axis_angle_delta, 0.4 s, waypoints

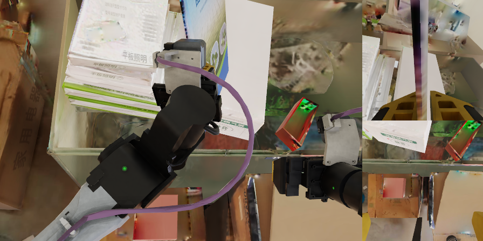R 280 -302 305, 46 2 -89, 1 -100 -2, 93. L 439 -110 369, 90 -36 -26, -27 -90 35, 4. Camera 148 -8 856, 37 -12 -92, -5 -99 11

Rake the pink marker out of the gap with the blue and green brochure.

right position: 0.0 0.0 0.0
left position: -1.9 -2.7 1.3; rotation: 0.92 -0.15 -0.37 23.3; gripper: 0.0
